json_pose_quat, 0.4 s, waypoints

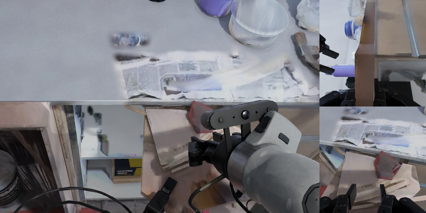R 80 -202 56, 66 14 -74, 21 -98 0, 43. L 19 -137 -43, 82 -58 0, 0 0 -100, 23. Camera -250 -2 696, 53 -15 -83, -8 -99 13
{"right": {"position": [0.080, -0.202, 0.056], "rotation": [0.038, -0.928, -0.099, -0.357], "gripper": 0.043}, "left": {"position": [0.019, -0.137, -0.043], "rotation": [0.324, -0.325, 0.628, -0.628], "gripper": 0.023}}

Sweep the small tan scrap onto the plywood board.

{"right": {"gripper": 0.042}, "left": {"position": [-0.007, -0.124, -0.060], "rotation": [0.324, -0.326, 0.628, -0.628], "gripper": 0.000}}
